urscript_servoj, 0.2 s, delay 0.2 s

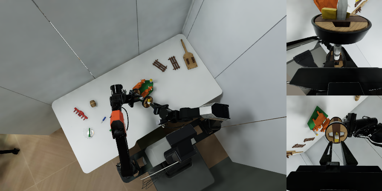R joints 62 100 -61 -2 -34 -112, 287 -9 240, 75 32 -58, 12 79 60, 23. L joints -20 137 -116 55 -60 -60, 372 37 174, -23 -85 -47, 65 -49 57, 20. Camera 119 148 1462, 20 -10 -98, -46 -89 0
servoj([1.0765, 1.7462, -1.0571, -0.0281, -0.5859, -1.9627]) # right
rq_move(193) # right
servoj([-0.3506, 2.3839, -2.0228, 0.9638, -1.0483, -1.0475]) # left
rq_move(202) # left

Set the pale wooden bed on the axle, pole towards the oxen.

servoj([0.9497, 1.6579, -0.8844, -0.1030, -0.5230, -1.7585]) # right
rq_move(165) # right
servoj([-0.3215, 2.3584, -1.9908, 1.0074, -0.8420, -0.9351]) # left
rq_move(255) # left
